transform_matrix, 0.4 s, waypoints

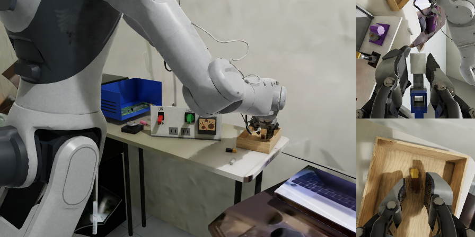R 525 -352 26, 64 26 -72, 36 -93 -2, 25. L 409 -140 230, -7 -81 -58, -24 -55 80, 19. Camera -517 -756 445, 75 58 -32, 61 -79 0
right matrix: 0.680 0.359 0.640 0.525 0.248 -0.933 0.260 -0.352 0.690 -0.018 -0.723 0.026; gripper: 0.025
left matrix: 0.968 -0.243 -0.067 0.409 -0.194 -0.550 -0.812 -0.140 0.160 0.799 -0.579 0.230; gripper: 0.019

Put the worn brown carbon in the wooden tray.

right matrix: 0.678 0.360 0.641 0.517 0.247 -0.933 0.263 -0.353 0.693 -0.020 -0.721 0.043; gripper: 0.026
left matrix: 0.967 -0.243 -0.069 0.409 -0.196 -0.548 -0.813 -0.140 0.160 0.800 -0.578 0.230; gripper: 0.000
